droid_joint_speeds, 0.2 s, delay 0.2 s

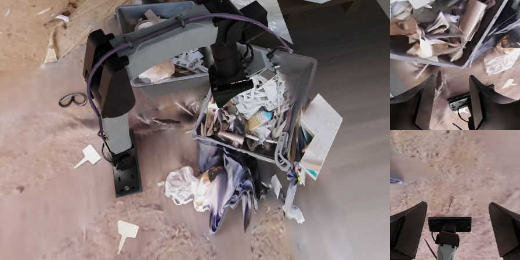R joints -12 86 110 -87 -5 -9, 277 -277 300, 45 0 -89, -2 -100 -2, 87. L joints 19 105 99 -79 18 26, 322 300 166, 18 -27 -95, -16 -96 24, 47. Camera 198 -13 772, 5 36 -93, 97 -22 -3

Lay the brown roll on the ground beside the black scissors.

[0.00, 0.00, 0.00, 0.00, 0.00, 0.00, 0.00, -0.16, 0.17, -0.46, 0.58, 0.05, 0.11, 0.45]
